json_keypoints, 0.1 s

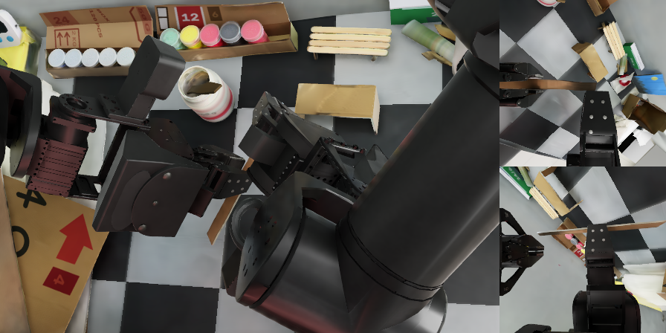R 383 -40 221, 76 42 -50, 15 63 76, 0. L 336 18 150, 5 -58 -81, -76 -55 35, 16. Camera 131 -213 852, 28 28 -92, -1 -96 -29
{"right": {"points": [292.2, -90.1, 280.4, 381.7, -46.0, 213.0, 384.7, -33.3, 228.2]}, "left": {"points": [329.7, 87.4, 247.9, 321.8, 7.9, 156.6, 349.3, 27.6, 144.2]}}

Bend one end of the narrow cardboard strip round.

{"right": {"points": [297.4, -91.3, 271.5, 387.0, -44.6, 206.1, 389.2, -31.8, 221.3]}, "left": {"points": [329.5, 87.4, 247.9, 327.9, 12.1, 153.9, 343.2, 23.1, 147.0]}}
